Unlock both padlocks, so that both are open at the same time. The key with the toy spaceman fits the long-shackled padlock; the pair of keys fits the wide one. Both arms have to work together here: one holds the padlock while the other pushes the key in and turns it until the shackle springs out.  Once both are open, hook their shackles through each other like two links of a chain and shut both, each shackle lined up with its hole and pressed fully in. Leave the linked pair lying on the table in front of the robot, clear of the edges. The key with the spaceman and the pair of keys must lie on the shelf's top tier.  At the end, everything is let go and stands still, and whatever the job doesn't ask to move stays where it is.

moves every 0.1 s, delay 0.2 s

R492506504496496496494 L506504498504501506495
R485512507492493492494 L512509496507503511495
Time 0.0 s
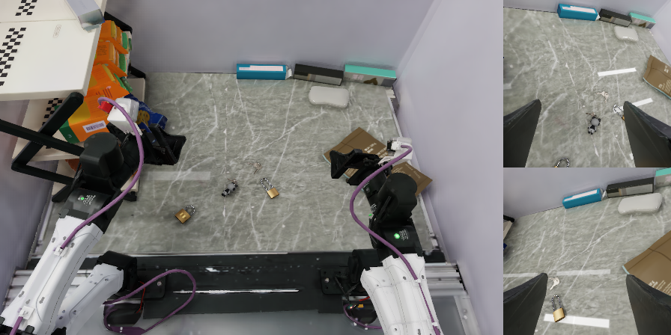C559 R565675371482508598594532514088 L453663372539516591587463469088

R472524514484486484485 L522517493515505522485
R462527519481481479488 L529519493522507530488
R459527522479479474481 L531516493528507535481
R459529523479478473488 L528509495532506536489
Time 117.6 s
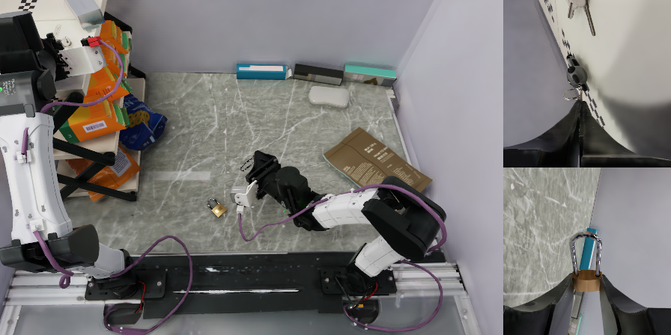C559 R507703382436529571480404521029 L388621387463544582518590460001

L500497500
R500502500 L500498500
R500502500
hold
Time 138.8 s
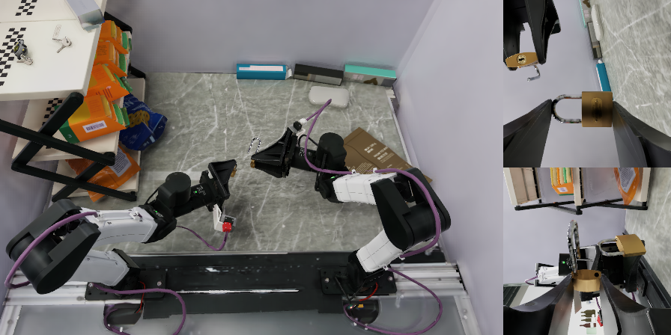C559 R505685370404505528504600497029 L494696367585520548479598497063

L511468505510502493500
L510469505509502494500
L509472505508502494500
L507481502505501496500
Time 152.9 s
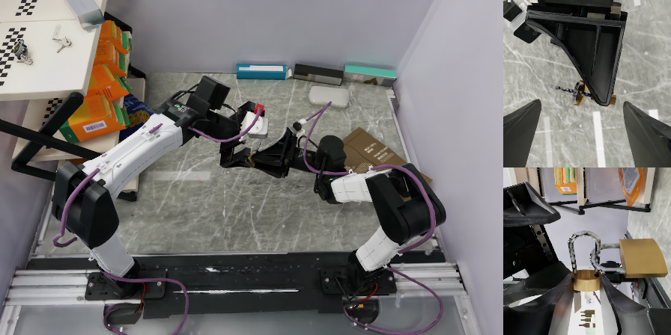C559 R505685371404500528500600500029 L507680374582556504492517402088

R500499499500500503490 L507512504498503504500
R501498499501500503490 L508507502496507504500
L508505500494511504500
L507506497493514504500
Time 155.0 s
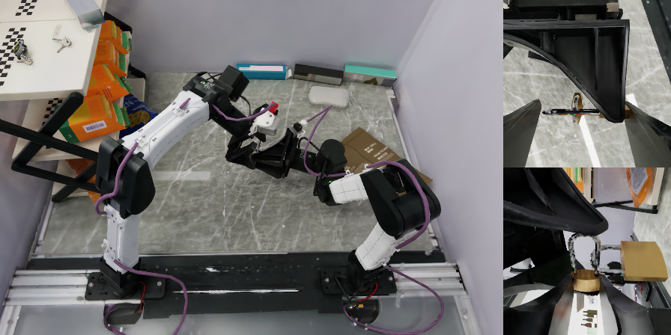C559 R506685371404496529496600501029 L511686374575561476470499404079

L500501499502499500460
L500501500502499500460
L499499500502499500460
R500498499
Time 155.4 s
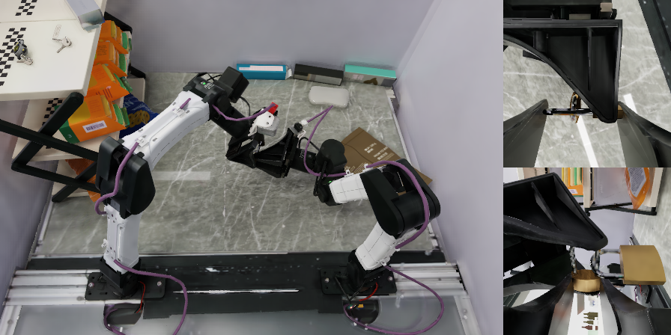C559 R506685371404496529496600500029 L511686373575561476470498405073

R500498499
R500498499
R500498499
R500497500 L499498501
R500497500 L499498501
R500497500 L499498501
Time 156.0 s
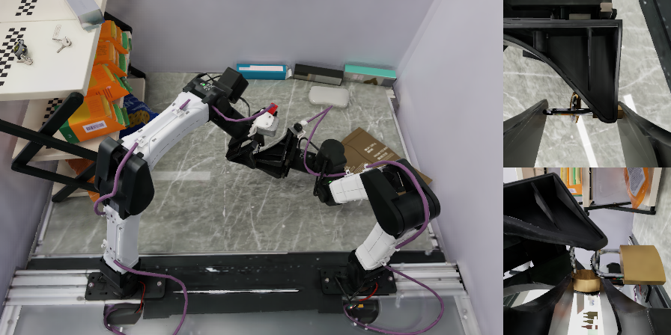C559 R506686371404497529497600500029 L511686373576561476471499404073

R500497500 L499498502
R500497500 L499498502
R500497500 L499498502
R500498500 L499498502
R500498500 L499499501
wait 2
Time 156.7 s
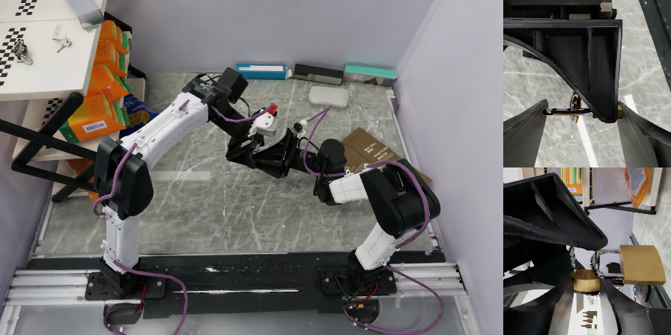C559 R506685371404496528496600501029 L511686373576561477471499404073

hold
hold
hold
L500500501500500500516
L500500501500500500516
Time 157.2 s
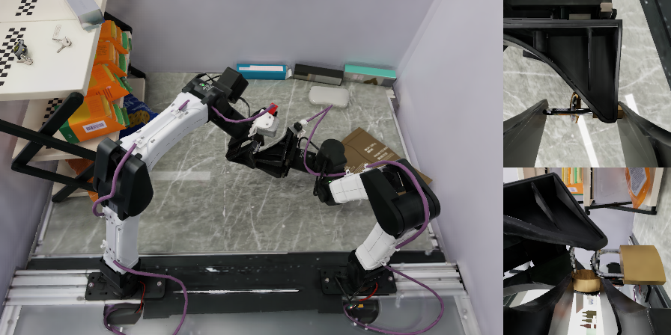C559 R506685371404496528496600501029 L511686373576561477471500404073

L500500501500500500515
L501499498
L501499497
L501499496
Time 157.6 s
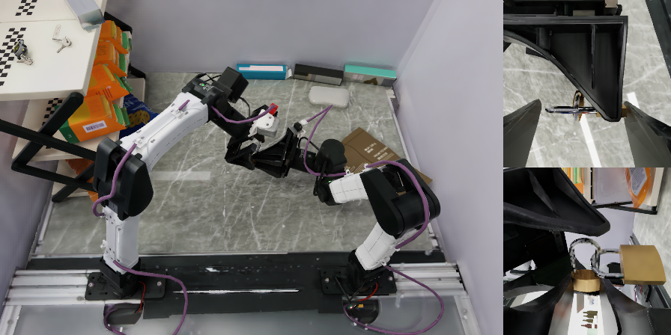C559 R506685371404496528496600500029 L511686374575563479472501404088

L501499497
L501499496
L501499497
L495494499
L488489501
L480483502499501498500
L475478505501500498500
R501503501497499497490 L471479501503501495500
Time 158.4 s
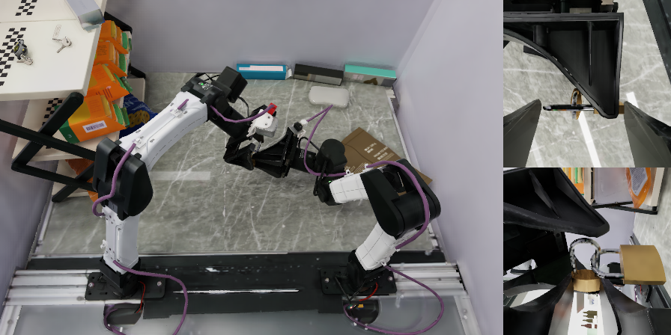C559 R506685371404496528496600501029 L509685375575562478471501404088

R502506501494499493490 L470477495506501492500
R503512502489498484490 L463476488512502486500
R503518503484496477490 L457480482516502482500
R505523504482496475490 L461484485517502481500
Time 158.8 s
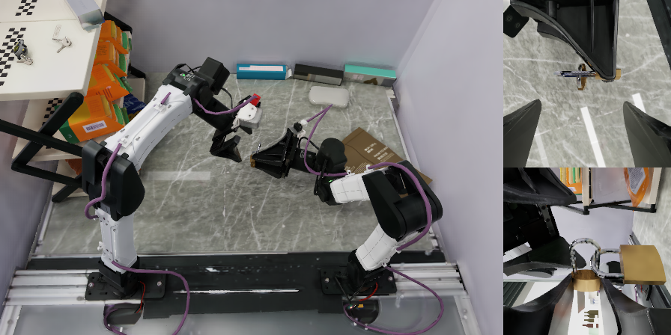C559 R506685370404500528500600498029 L499678375579559482473507404088

R507532502479496474490 L470485491518502481500
R508540497477496476490 L484490498514503485500
R508540494478496477490 L492498500509504489500
R510539495476496472490 L499502502504503493500
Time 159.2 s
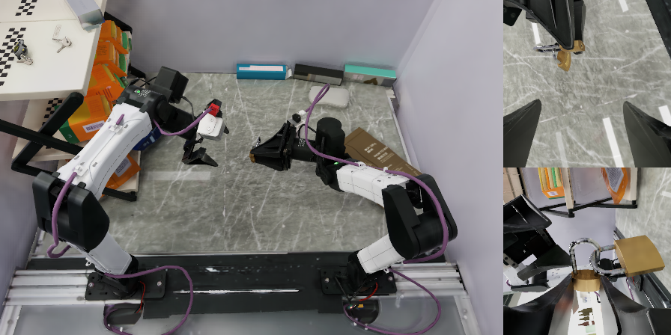C559 R506686373406522524520597488029 L486672369588548492477528407088

R512540498473495466490 L501505502501502496500
R514544498469495461490 L502505501
R516553492464494457490 L501505500
R520558483461494454490 L501505500
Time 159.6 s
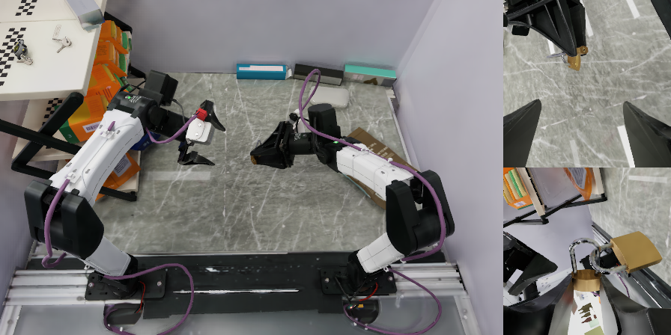C559 R506689377413547517543587476029 L485671370590544493476534409088

R521556477459493453490 L500506499
R523551474460492454490 L500505500
R525545473460493455490 L500503501
R527538472463494458490 L500502501
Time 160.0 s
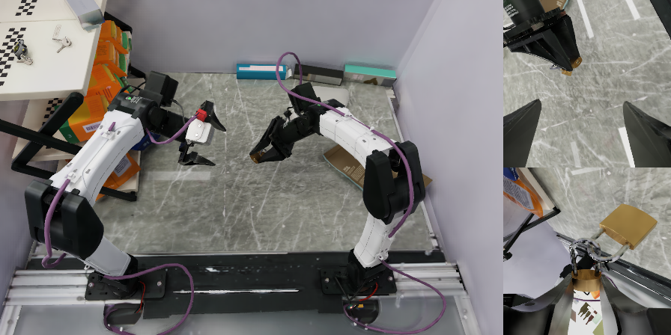C559 R508701381438579497572555458029 L485672369590543492476534409088

R527532470465495461490 L500502501
R526523469470496468490 L500502501
R524516470473496474490 L500502500
R521510470478498481490 L500502500
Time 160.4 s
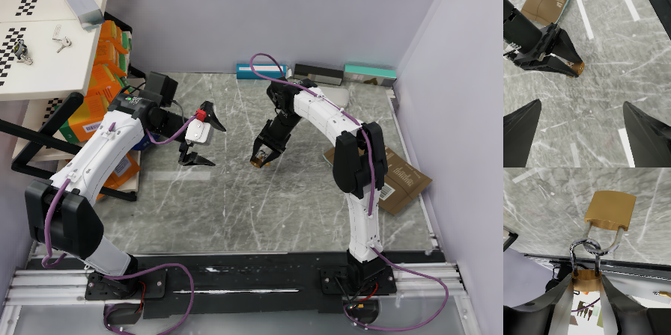C559 R510710381466591477586520453029 L485672369590542492476534409088

R518506473482499487490 L500502500
R515504474484499490490 L500502500
R512504476486499492490 L500502500
R511504478487499493490 L500502500
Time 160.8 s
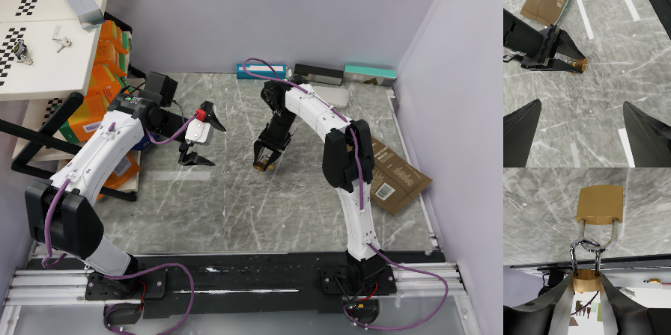C559 R513711379476592470588508453029 L485672369590542492476534409088

R510504479487499493490 L500502500
R509504480488499494490 L500502500
R508503483489499494490 L500502500
R506500487492500496490 L500502500
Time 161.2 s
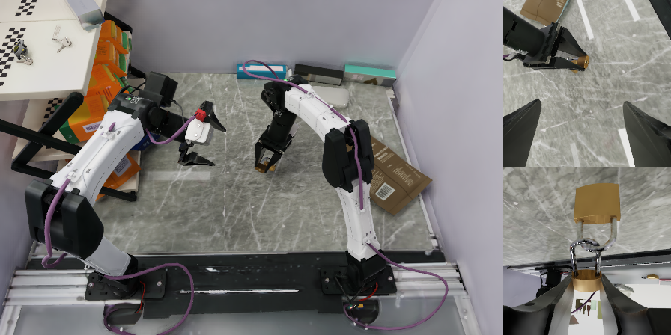C559 R514712377478591466588503453029 L485672369590542492476534409088

R505497491495500497490
R503496495
R502497498
R500497500
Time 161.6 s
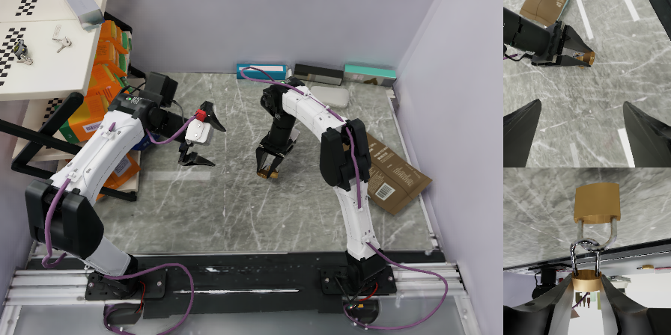C559 R515713374482590459588496453029 L485672370590543492476533409088

R500498501
R499498502
hold
hold
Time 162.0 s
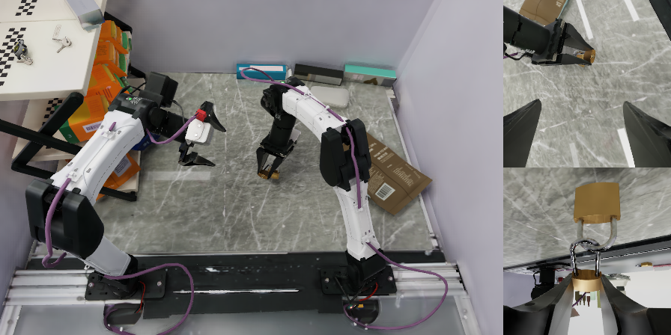C559 R515712374482589459588496453029 L485673370590543492476533409088

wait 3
R501510502506500498490
R501521503511500495490
R499529500515500493490
R496528499519500492490
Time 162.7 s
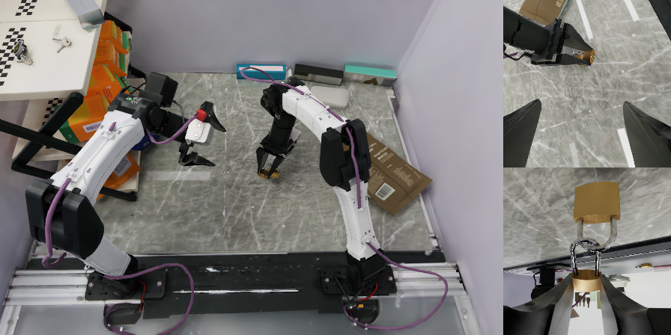C559 R516715373485590460589495454029 L485673370590543492476533409088

R490520496521501494490
R486516495522502494490
R485515494520503495490
R485517494519503495490
